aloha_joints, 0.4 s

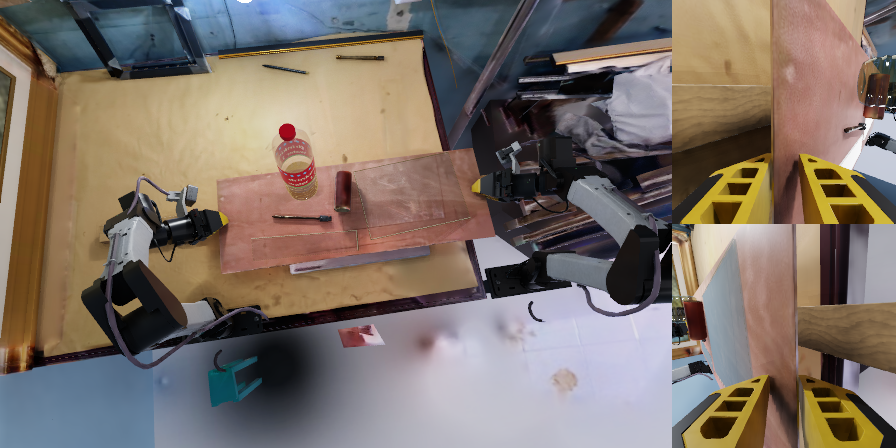R joints -6 74 33 -34 -51 11, 234 -292 83, 25 76 -60, -4 -61 -79, 20. L joints 23 87 46 -56 53 18, 243 360 87, 24 -76 -61, 2 -62 79, 16. Camera -32 111 974, 25 -3 -97, -15 -99 0
[0.395, 1.512, 0.796, -0.979, 0.927, 0.321, 0.17, -0.102, 1.294, 0.584, -0.586, -0.895, 0.196, 0.21]

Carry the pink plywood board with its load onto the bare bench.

[0.313, 1.791, 1.161, -0.886, 0.958, 0.180, 0.10, -0.040, 1.628, 0.928, -0.458, -0.867, 0.280, 0.14]
